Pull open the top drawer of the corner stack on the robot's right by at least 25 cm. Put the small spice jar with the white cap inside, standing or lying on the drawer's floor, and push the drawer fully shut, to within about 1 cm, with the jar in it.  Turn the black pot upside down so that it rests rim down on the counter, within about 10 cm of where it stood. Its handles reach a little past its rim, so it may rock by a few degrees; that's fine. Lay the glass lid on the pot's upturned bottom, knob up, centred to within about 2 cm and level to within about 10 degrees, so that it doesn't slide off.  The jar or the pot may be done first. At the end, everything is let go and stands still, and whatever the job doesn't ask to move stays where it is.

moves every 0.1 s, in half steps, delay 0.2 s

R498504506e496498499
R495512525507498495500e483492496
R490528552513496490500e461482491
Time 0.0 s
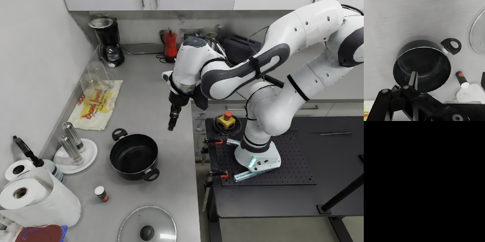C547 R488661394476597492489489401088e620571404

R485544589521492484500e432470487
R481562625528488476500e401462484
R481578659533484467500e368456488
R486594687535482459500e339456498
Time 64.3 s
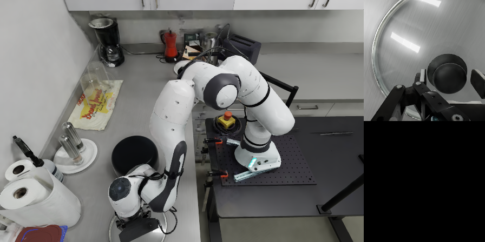C547 R453740322501600500410501457065e519599381

R502498501500500500460
R502498501500500500460
R502496501500500500460
R502496501500500500460
R502476504500500500460
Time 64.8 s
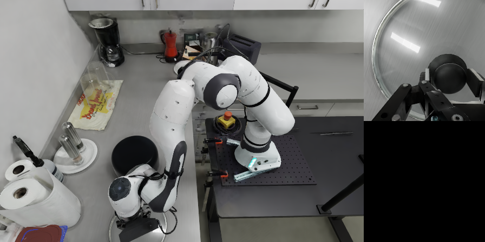C547 R453740322501600500409501458050e519599381

R500456506500500500460
R500410516500500500460
R496368523
R493322536
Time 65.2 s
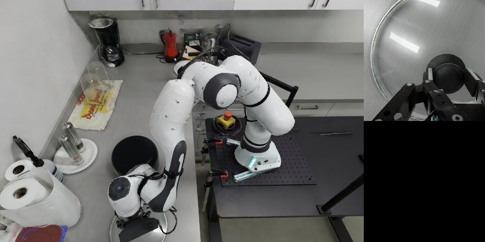C547 R453740322502600500409501458046e519598382

R496296549502498507490
R498312590503498505490
R498340626503498505490
R496398666
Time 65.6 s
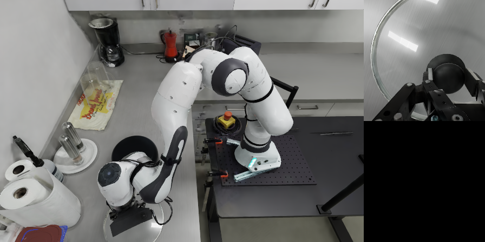C547 R449720325502600499409502458046e525590387

R490446688
R490478695
R486492690
R480492682500500506490
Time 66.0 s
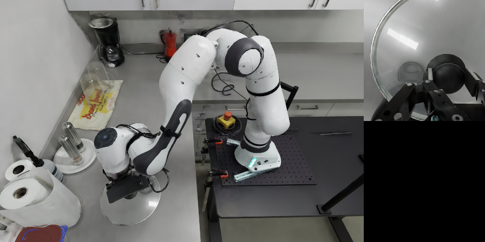C547 R446706347503600500410502457046e534580396

R474488677499500510490
R472482667499500510490
R474480658501500511490
R476478634502500510490
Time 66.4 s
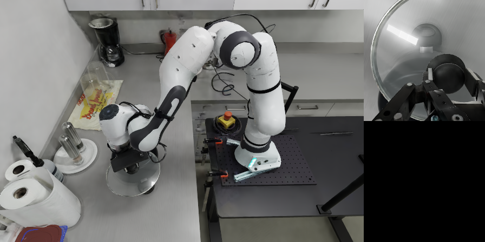C547 R443709376505600500410504457046e535578404

R478478613502500510490
R480476583502500510490
R480476561501500511490
R483476535499500510490
